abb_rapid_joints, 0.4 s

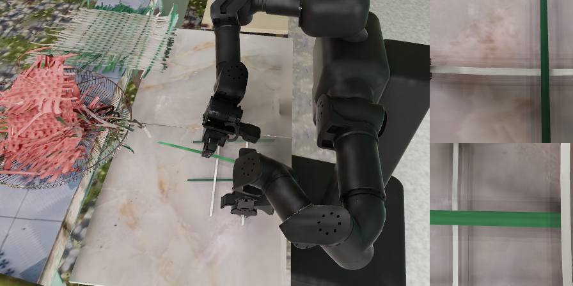R joints 95 -170 -67 -106 23 12 70, 363 77 55, 28 1 -96, -3 100 0, 11. L joints -6 91 -41 -150 20 54 -39, 224 271 35, 1 -21 -98, -100 -5 0, 5. Camera 225 899 1110, 9 -63 -77, -99 -13 0
T_ROB_R: MoveAbsJ [95.3,-170.0,-67.5,-105.7,23.1,12.2,70.2], vmax, fine, tool0;
T_ROB_R: g_MoveTo 10.6;
T_ROB_L: MoveAbsJ [-5.5,91.1,-40.6,-150.1,20.0,53.6,-39.0], vmax, fine, tool0;
T_ROB_L: g_MoveTo 5.2;

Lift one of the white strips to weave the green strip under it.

T_ROB_R: MoveAbsJ [101.1,-168.7,-68.6,-112.7,24.5,16.2,73.8], vmax, fine, tool0;
T_ROB_R: g_MoveTo 0.0;
T_ROB_L: g_MoveTo 0.0;
